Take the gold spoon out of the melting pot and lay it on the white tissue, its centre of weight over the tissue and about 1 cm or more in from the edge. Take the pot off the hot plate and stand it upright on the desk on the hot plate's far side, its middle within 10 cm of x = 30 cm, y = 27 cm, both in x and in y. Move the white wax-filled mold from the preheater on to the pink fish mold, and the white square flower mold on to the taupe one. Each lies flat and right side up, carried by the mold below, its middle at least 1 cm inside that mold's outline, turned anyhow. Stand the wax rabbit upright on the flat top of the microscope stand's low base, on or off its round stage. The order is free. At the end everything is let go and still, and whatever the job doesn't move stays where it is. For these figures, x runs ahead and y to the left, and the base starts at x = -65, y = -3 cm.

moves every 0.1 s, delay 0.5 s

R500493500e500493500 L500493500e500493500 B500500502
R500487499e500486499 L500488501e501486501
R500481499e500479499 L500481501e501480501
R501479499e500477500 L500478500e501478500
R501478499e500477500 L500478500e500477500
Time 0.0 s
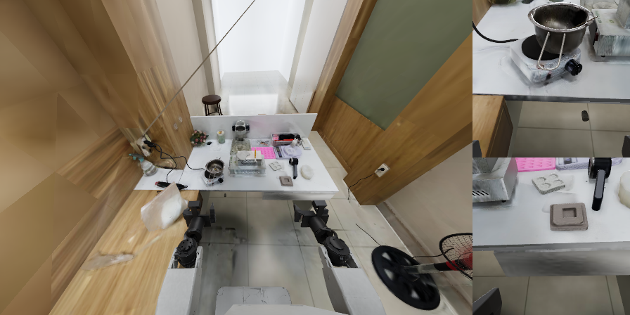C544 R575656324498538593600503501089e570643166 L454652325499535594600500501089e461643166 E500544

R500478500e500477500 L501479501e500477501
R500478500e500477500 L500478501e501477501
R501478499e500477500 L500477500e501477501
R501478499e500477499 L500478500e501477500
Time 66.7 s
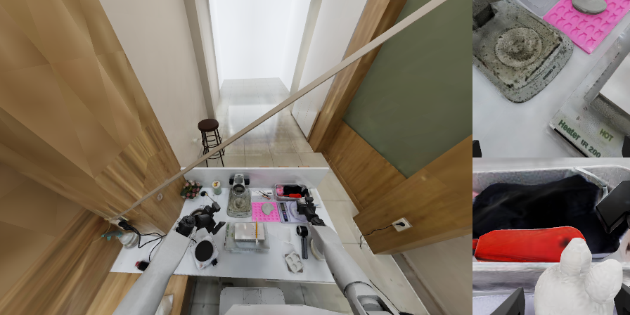C544 R609732367502542591600499498055e590653226 L471691325554571544563500422089e414643196 E500544

R500499500500500500489
R500499500500500500494
R500498500500500500494
R500499499500500500494
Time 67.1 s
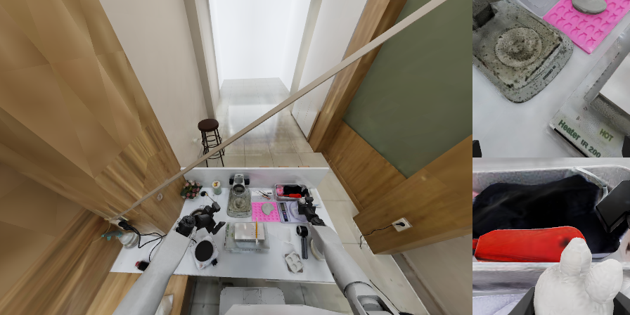C544 R609732367502542591600499498040e590653226 L471691325554571544563500422089e414643196 E500544

R500499500500500500505
hold
hold
hold
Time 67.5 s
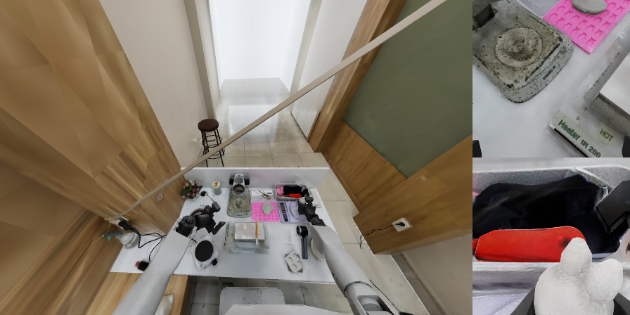C544 R609732367502542591600499498039e590653226 L471691325554571544563500422089e414643196 E500544

R500490499
R500480500
R489465493500495500500
R480458485500491500500
R467458473501484500500
R458464465501480500500
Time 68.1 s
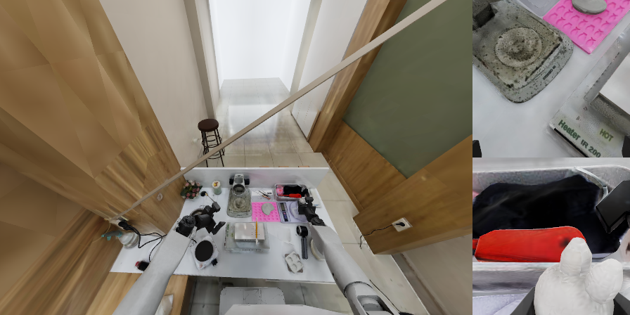C544 R608732367502543590600499498039e590653224 L471691325554571544563500422089e414643196 E500544

R451469461500477500500
R453469462500477499500
R453474469500477499500
R451478476500477499500
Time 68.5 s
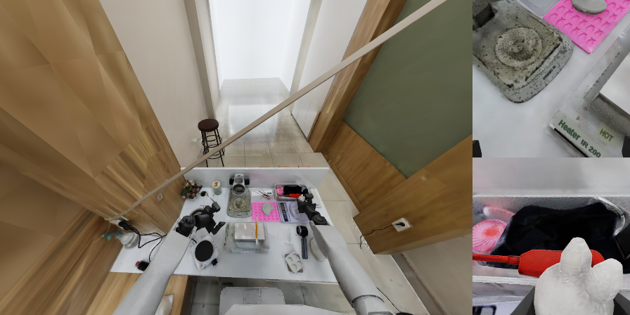C544 R600717363491542590599500510039e594653214 L471691325554571544563500422089e414643196 E500544

R448489487501477499500
R447496494501476500500
R448508507501477500500
R453512517502479499500
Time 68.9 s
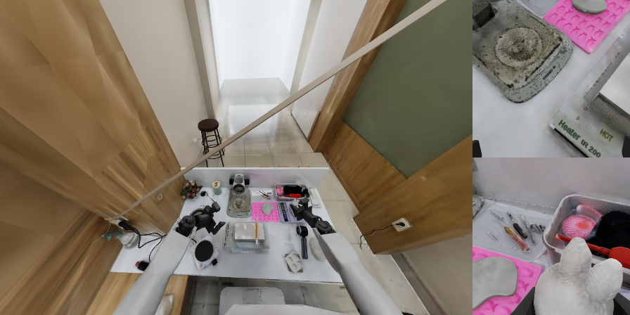C544 R579707348461543582591501542039e602650202 L471691325554571544563500422089e414643196 E500544

R471507518502487499500
R475508520502489500500
R479508516502492501500
R473520515499489500500
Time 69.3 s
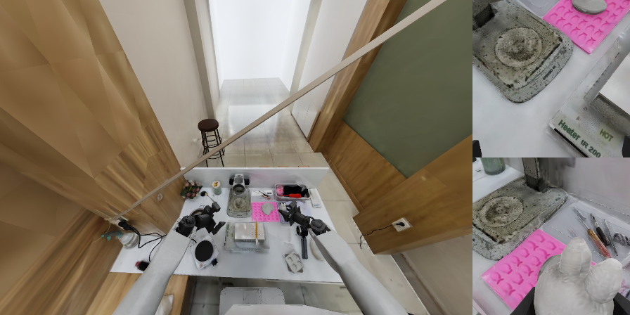C544 R555707343436543563571502571039e607649206 L471691325554571544563500422089e414643196 E500544

R473510516501491501500
R471514519501489500500
R475509519502491501500
R473513521501490500500
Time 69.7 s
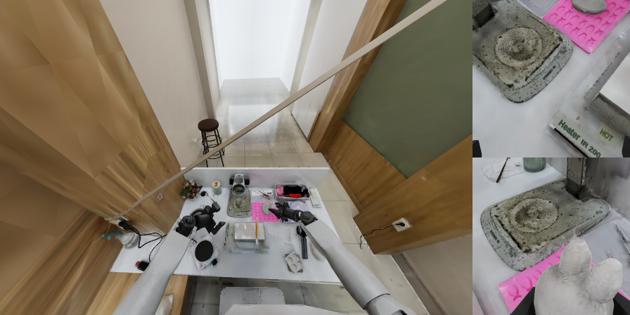C544 R545714348426544550556500583039e603650221 L471691325554571544563500422089e414643196 E500544

R474510518501490501500
R468513519500490500500
R475506516501494501500
R471506518501495501500
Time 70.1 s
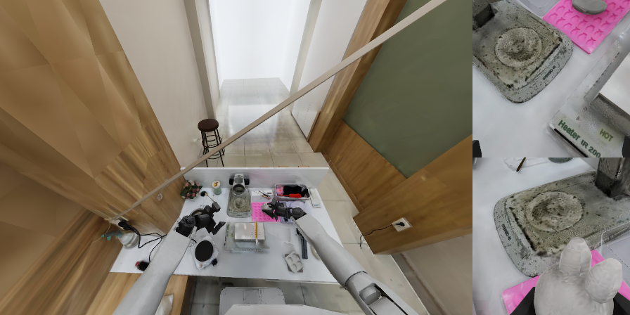C544 R535722352419544539544500590039e596649234 L471691325554571544563500422089e414643196 E500544

R475504513501495501500
R473509511499497499500
R464501514
R461497514
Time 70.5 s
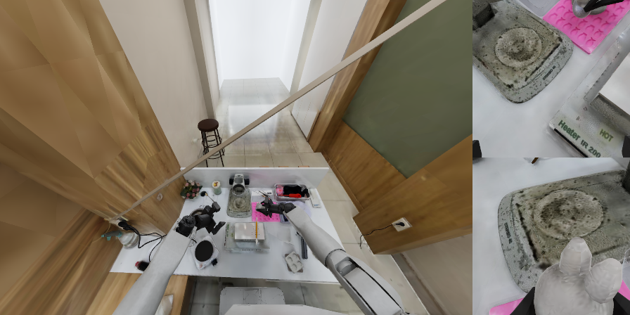C544 R525729357415544529532500595039e586647249 L471691325554571544563500422089e414643196 E500544

R463495512
R477498509
R488502506
R495501503
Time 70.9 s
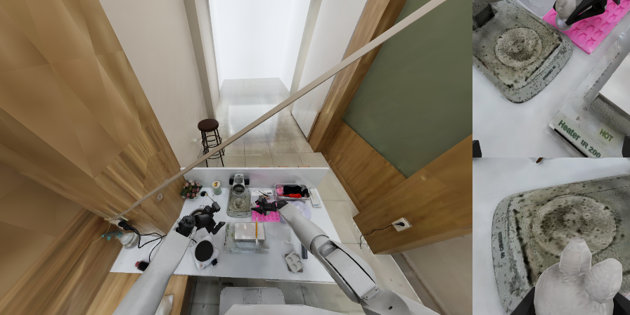C544 R516733360414544525528501596039e575643261 L471691325554571544563500422089e414643196 E500544

R500500503e493492509
R501498503e497495505
R500498502
R500498501
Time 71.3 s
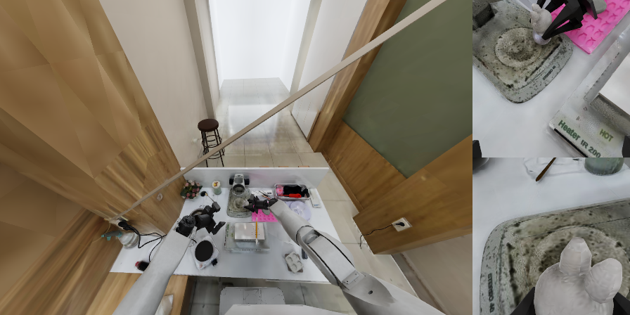C544 R504733363413542524527500596039e565639268 L471691325554571544563500422089e414643196 E500544

R500498501
R500498501
hold
hold
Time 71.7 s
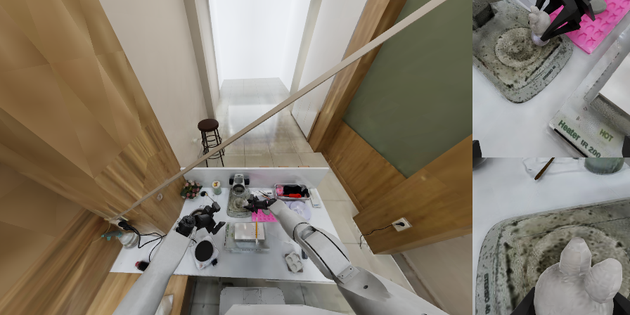C544 R505734363413543524527500596039e563637270 L471691325554571544563500422089e414643196 E500544

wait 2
R500499500500500500533
R500498500500500500533
R500498500500499501523
R500499499500499501505e498497503
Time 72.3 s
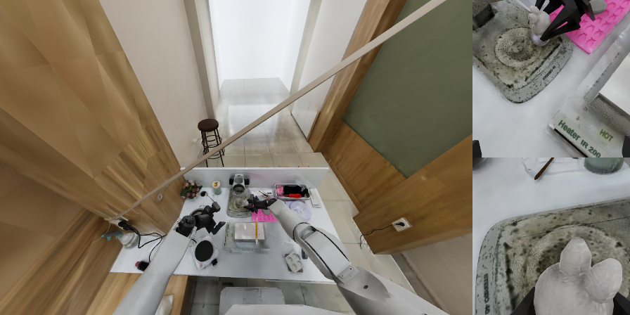C544 R505734363413543525527500596039e563637270 L471691325554571544563500422089e414643196 E500544

Re500498501
R499496502
R501497501
Re500500497
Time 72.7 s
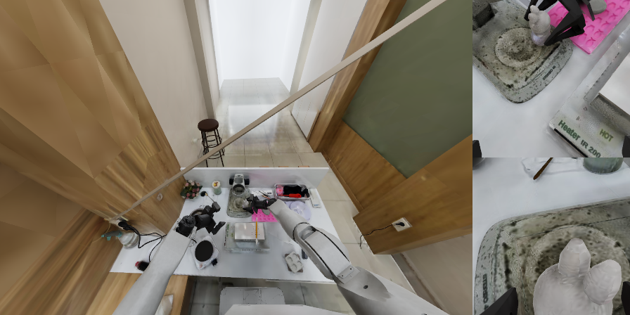C544 R505734364413543525527500596071e563637271 L471691325554571544563500422089e414643196 E500544

hold
R508498497
R516498495
R529496491
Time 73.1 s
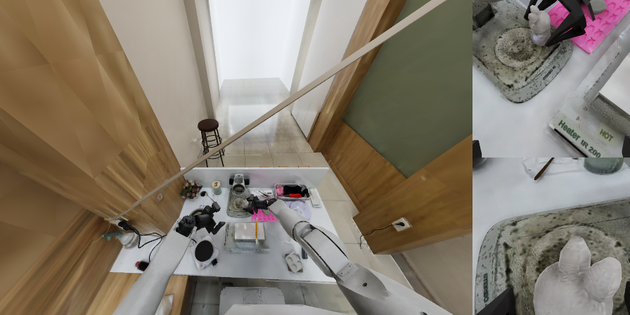C544 R505734364413542524527500596071e563637271 L471691325554571544563500422089e414643196 E500544

R542500487
R545498485
R540494487
R527492491
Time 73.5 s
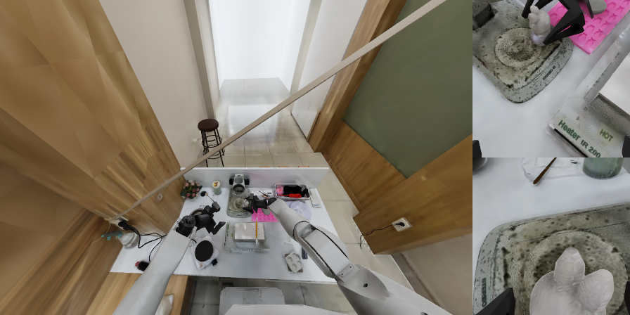C544 R505731365412541524526499597071e566638269 L470691325554571544563500423089e414643196 E500544

R518494494e513505484
R507496496e503503491
R499496499
R497500497
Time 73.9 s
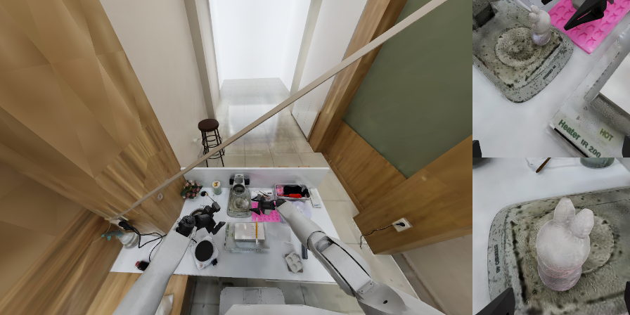C544 R520730360413542524527500596071e578643260 L471691325554571544563500422089e414643196 E500544

R498499499
hold
hold
hold
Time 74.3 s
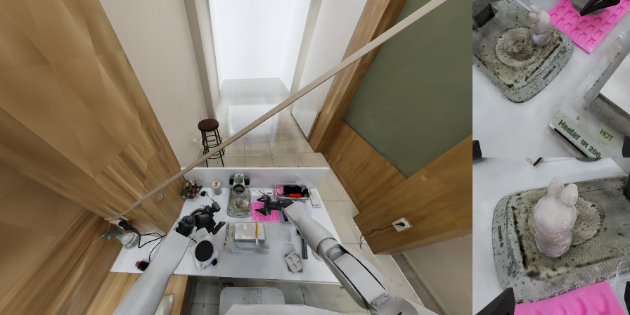C544 R526728359413542525528500596071e583645256 L471691325554571544563500422089e414643196 E500544

hold
hold
hold
hold
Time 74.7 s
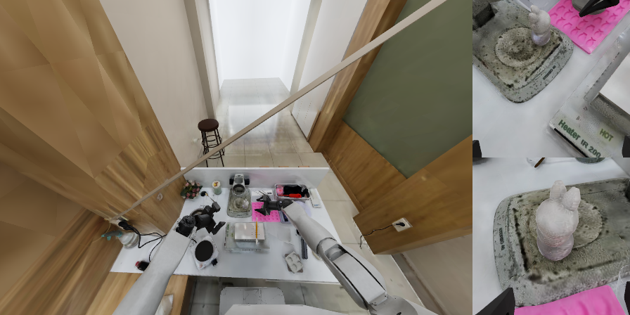C544 R525728359413542525527500596071e583645256 L471691325554571544563500422089e414643196 E500544

hold
hold
hold
hold
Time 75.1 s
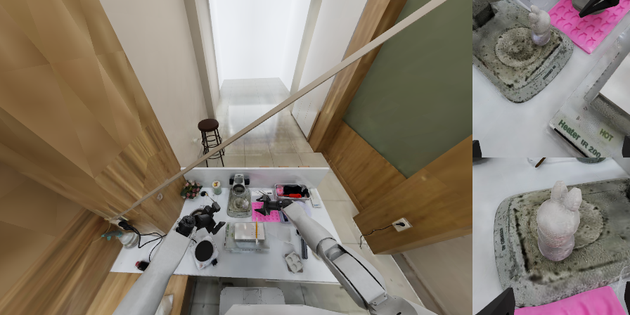C544 R525728359413542525527500596071e583645256 L471691325554571544563500422089e414643196 E500544

hold
hold
hold
hold
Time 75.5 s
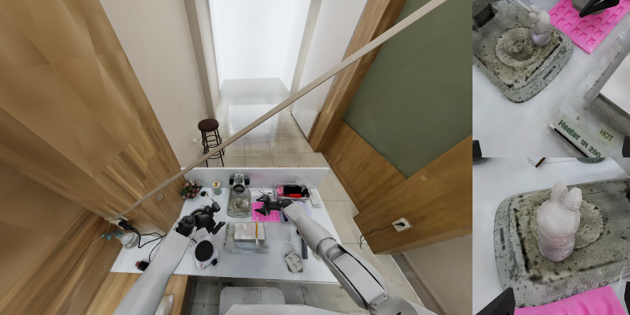C544 R525728359413542525527500596071e583645256 L471691325554571544563500422089e414643196 E500544

done
